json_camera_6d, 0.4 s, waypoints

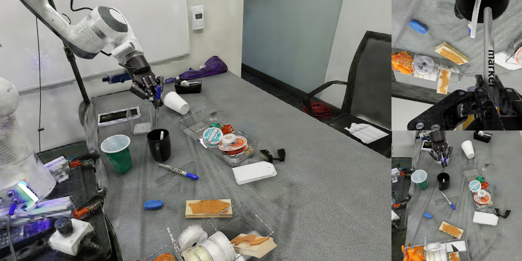R -125 -91 827, 49 87 -4, 69 -37 62, 13. Camera 615, -7 -82 -56
{"arm": {"position": [-0.125, -0.091, 0.827], "rotation": [-0.525, 0.332, 0.784, 0.693, -0.368, 0.620], "gripper": 0.013}}

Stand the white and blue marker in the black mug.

{"arm": {"position": [-0.136, -0.083, 0.826], "rotation": [-0.436, 0.343, 0.832, 0.734, -0.399, 0.549], "gripper": 0.000}}
